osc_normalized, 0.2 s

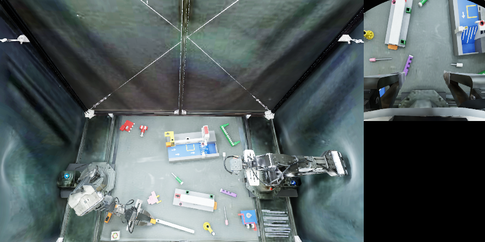R -1 -271 254, 2 29 -96, 100 0 2, 62. L -205 153 25, -30 -91 -28, 95 -31 0, 20. Camera -204 28 1219, 43 -3 -90, -1 -100 3

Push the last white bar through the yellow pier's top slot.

[0.000, 0.000, 0.000, 0.000, 0.000, 0.000, -1.00, 0.132, -0.139, 0.110, -0.042, 0.077, 0.042, 1.00]
